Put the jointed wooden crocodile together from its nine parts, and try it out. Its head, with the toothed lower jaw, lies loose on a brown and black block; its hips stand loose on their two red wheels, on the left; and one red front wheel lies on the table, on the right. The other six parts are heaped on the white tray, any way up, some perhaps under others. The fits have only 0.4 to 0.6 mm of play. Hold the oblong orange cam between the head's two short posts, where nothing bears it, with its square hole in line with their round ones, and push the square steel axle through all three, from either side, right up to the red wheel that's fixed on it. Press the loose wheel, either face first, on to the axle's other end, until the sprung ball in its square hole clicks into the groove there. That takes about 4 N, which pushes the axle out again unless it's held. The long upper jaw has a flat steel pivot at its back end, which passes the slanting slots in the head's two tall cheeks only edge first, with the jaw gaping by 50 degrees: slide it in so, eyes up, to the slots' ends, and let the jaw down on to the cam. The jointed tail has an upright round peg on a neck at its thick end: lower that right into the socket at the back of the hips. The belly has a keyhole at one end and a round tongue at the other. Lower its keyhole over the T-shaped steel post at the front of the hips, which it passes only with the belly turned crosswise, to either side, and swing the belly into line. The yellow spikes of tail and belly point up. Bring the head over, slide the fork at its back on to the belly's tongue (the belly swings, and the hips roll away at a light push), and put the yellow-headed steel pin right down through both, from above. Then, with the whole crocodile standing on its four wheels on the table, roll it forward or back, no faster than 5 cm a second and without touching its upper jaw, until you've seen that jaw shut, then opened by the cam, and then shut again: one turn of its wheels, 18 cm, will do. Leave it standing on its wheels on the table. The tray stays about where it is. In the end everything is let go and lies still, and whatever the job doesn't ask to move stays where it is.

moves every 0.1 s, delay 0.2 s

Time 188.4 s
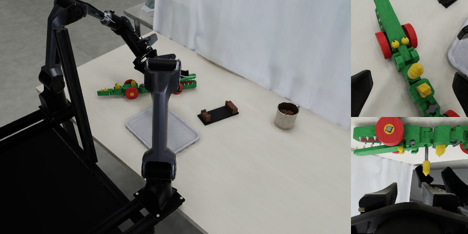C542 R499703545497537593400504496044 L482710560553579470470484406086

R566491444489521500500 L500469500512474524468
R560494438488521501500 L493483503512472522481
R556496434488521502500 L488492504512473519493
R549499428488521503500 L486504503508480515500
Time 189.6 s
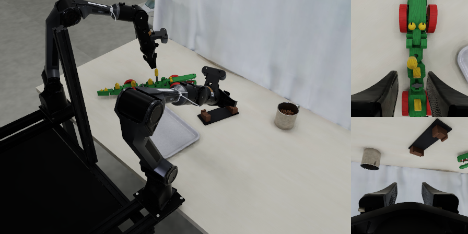C542 R542691475551562560422503562044 L479706559519598502515499401035

R489521444493513510500 L503501501
R489518461495510508500 L502501501
R490516471496507506500
R493513483497504505500
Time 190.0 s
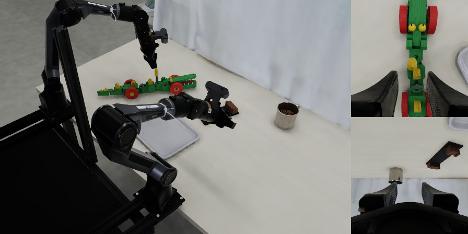C542 R540694460554568551431501572044 L480706559519598503515500401035

R495511489497502504500
R496509494497501503500
R496509495497500503500
R496509496497501503500
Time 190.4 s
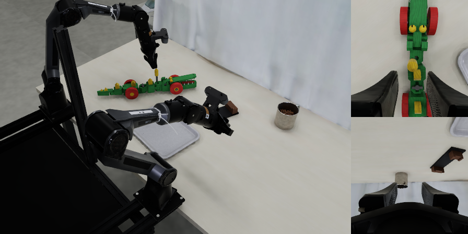C542 R539695457554569549433500574044 L480706559520598503515500401035

R496509496497500503500
R497508496498501503500
R498505498
R499503499
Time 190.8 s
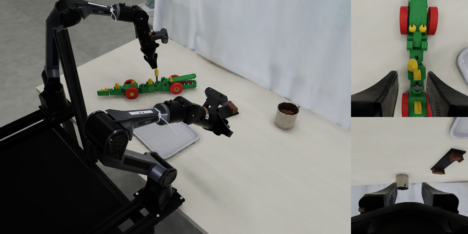C542 R538697456553571547434500575044 L480706559520598503515500401035

hold
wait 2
L502507500499500500494
L504514500499500500494
L505518501
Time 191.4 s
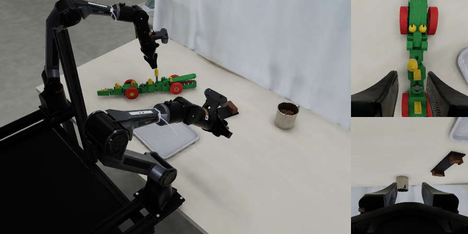C542 R538697456553571547434500575044 L480707559520598503515500401032

L505519501
L505516500
L505514500
L504511499
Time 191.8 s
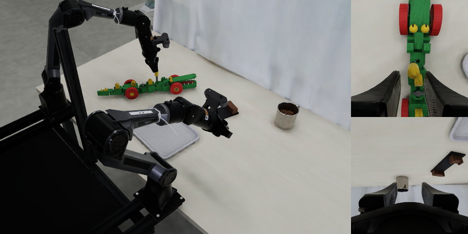C542 R538697456553571547434500575044 L481714559519598503516500401029

L504510499
L503506499
L502503499
L502500499
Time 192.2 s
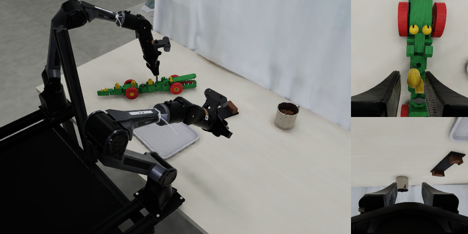C542 R538697456553571547434500575044 L482717560519598503516500401029

L501500498
L501499498500500499471
L501499498500500499471
L501499499500500500485
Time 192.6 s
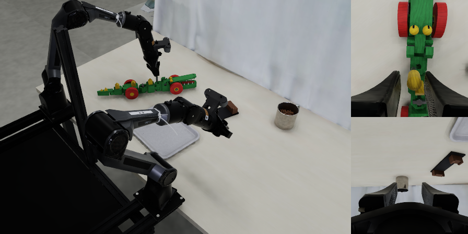C542 R538697456553571547434500575044 L482717560519598503516500401016

L501499499500501500486
L501499499500501500486
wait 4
L501495498
L501491497501500500490
L502487495502500500490
L502484494503499500490
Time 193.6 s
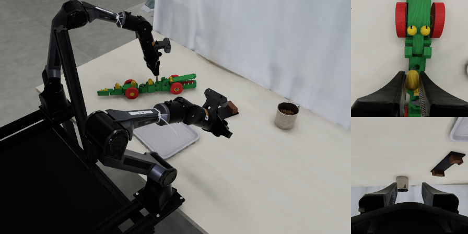C542 R538697456553571547434500575044 L482717558519598503514500401015

L502486498503499499490
L500491502503498499490
L500497505502498499490
L500501505
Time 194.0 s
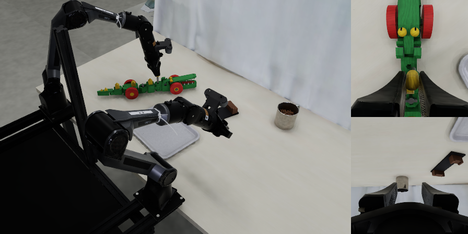C542 R538697456553571547434500575044 L483715556518598504514501401015

L500501505
L500500505
L499500505
L498500504
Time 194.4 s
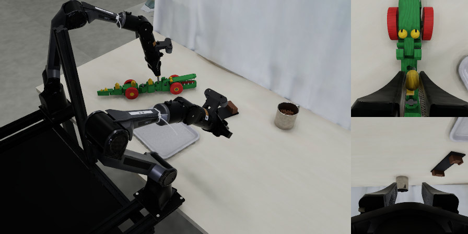C542 R538697456553571547434500575044 L484715556519598504514501401015

L498500504
L498500504
L498500504
L499500503
L499499502
hold
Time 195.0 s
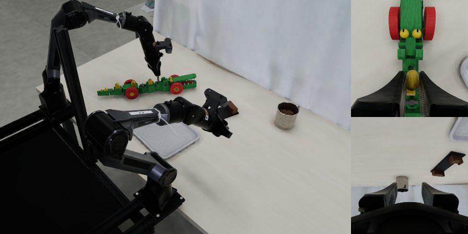C542 R538697456553571547434500575044 L483715556519598505515502401015

hold
L500500501501501500490
L500501502
L499502503
L499503503502501500490
L499502502
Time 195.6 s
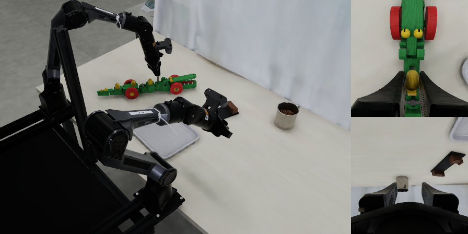C542 R538697456553571547434500575044 L483716557519598506515503401015

hold
hold
hold
hold
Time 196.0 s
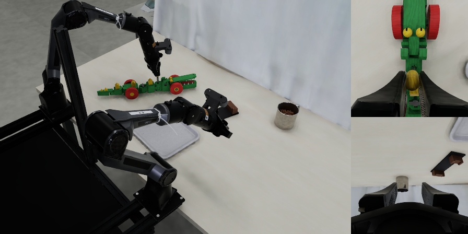C542 R538697456553571547434500575044 L483716557519598507514505401015

L500501500
L501503499
L501504499
L501505500
L500507500
L500508500
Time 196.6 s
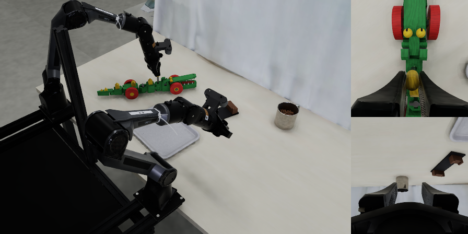C542 R538697456553571547434500575044 L483717557520598508514505401015

L500509500
L500509500
L500510500
L500512500
